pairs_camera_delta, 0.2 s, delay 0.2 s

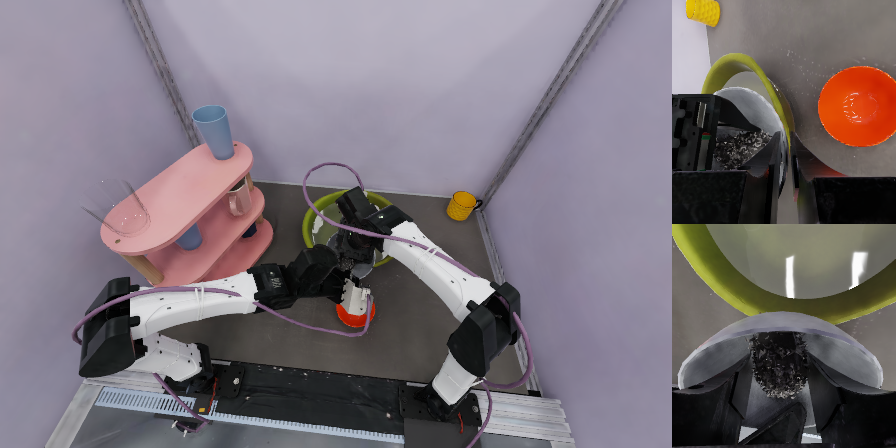R 32 89 749, -17 21 96, 96 27 11, 51. L 42 144 700, 78 13 61, -19 98 3, 7. Camera 827, 2 -62 -79

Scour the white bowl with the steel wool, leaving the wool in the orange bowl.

R: position x=+1 y=-2 z=-3 rotation rx=+0.4 ry=-0.4 rz=+0.0 grip=+1 | L: position x=+2 y=-2 z=-2 rotation rx=+0.3 ry=+0.3 rz=-0.3 grip=-7
